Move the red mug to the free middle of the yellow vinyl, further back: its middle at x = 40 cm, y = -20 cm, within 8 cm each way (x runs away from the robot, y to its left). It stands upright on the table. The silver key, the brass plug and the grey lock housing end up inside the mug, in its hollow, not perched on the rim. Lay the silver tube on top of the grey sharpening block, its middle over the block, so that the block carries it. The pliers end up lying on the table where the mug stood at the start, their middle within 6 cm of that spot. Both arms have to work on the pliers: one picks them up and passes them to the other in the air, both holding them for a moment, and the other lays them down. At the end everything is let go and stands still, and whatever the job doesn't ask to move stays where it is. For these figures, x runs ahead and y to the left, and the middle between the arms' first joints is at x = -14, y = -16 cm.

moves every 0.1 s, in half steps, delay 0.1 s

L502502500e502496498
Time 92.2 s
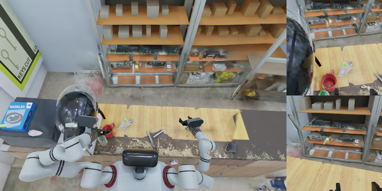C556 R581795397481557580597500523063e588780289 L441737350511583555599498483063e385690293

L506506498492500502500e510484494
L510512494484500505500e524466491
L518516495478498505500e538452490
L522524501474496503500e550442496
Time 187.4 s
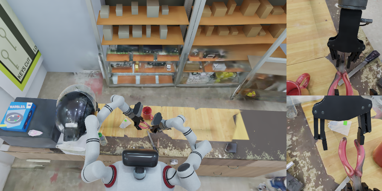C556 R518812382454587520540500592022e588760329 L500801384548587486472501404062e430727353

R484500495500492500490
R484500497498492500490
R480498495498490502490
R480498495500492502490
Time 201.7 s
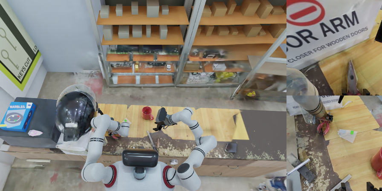C556 R523790377452587514529500596044e592747334 L435832383457586526552501585035e440718353

L502514498
L502508500
L500504498
L500504500500500498516
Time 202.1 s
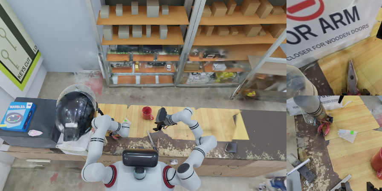C556 R523790377452587514529500596044e592747334 L435834384457586526552500585035e440720353

L500504500500500498516
L500504498500498498514
hold
L504494496
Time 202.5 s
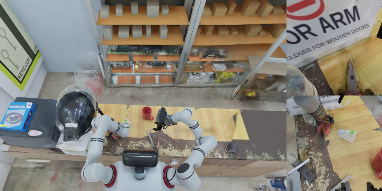C556 R523790377452587514529500596044e592747334 L435834384457586526552500585050e440720353

L508488496
L510482496
L510480496
L510480498
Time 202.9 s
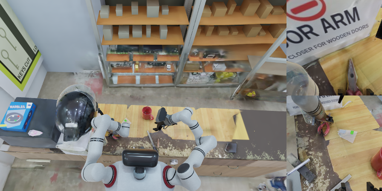C556 R523790377452587514529500596044e592747334 L437832382457587526552500585050e440718353

L510480498
L508480498
L508480498
L506480500
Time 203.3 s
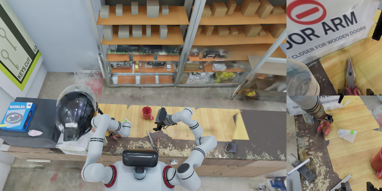C556 R523790377452587514529500596044e592747334 L438829382457587526552500585050e441716353

L508480502
L508480502
L508480502
L506478500
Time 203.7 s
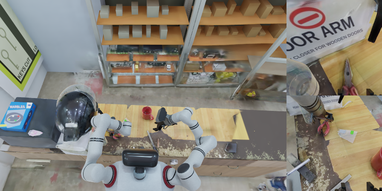C556 R523790377452587514529500596044e592747334 L440825382457587526552500586050e441713352

L506478500
L504488500
L502496500
hold
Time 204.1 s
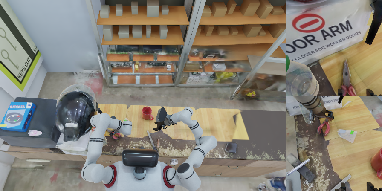C556 R523790377452587514529500596044e592747334 L440822382457587526552500586050e441711352

hold
hold
hold
hold
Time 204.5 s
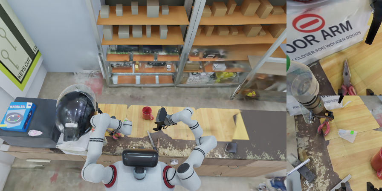C556 R523790377452587514529500596044e592747334 L440822382457587526552500585050e441711352

hold
hold
hold
hold
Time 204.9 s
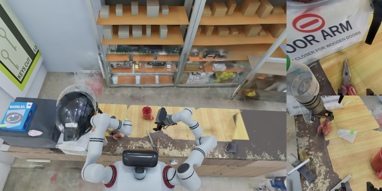C556 R523790377452587514529500596044e592747334 L441822382457587526552500585050e441711352

hold
hold
hold
hold
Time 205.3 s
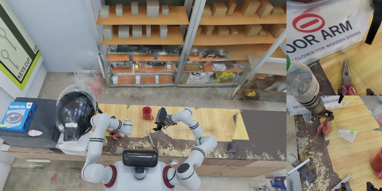C556 R523790377452587514529500596044e592747334 L441822382457587526552500585050e441711352

done
